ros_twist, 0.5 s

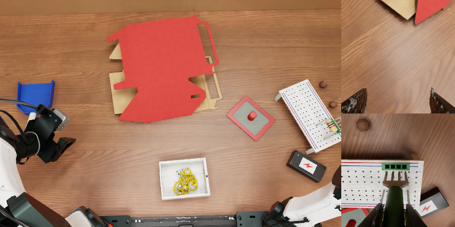R 270 -469 168, 4 -2 -100, -93 -37 -3, 17. L 251 324 135, 42 -43 -80, -68 -73 3, 60. Camera 29 36 910, 33 -1 -94, -3 -100 0

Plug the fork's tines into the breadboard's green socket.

right_twist: {linear: {x: 0.005, y: -0.016, z: 0.011}, angular: {x: -0.05, y: -0.02, z: -0.03}}
right_gripper: {position: 0.000}
left_twist: {linear: {x: 0.000, y: 0.001, z: 0.000}, angular: {x: 0.00, y: 0.00, z: 0.00}}
left_gripper: {position: 0.061}
